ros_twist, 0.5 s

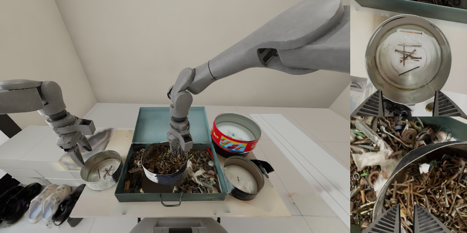R 453 3 129, 1 -1 -100, -37 93 -1, 20. L 419 445 162, 0 0 -100, -99 -17 0, 77. Base. Camera 45 24 682, 80 0 -60, 0 -100 0

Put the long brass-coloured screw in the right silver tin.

right_twist: {linear: {x: -0.009, y: 0.002, z: -0.028}, angular: {x: 0.00, y: 0.01, z: 0.01}}
right_gripper: {position: 0.021}
left_twist: {linear: {x: 0.000, y: 0.000, z: 0.000}, angular: {x: 0.00, y: 0.00, z: 0.00}}
left_gripper: {position: 0.078}
cmd_vel: {linear: {x: 0.000, y: 0.000}, angular: {z: 0.000}}
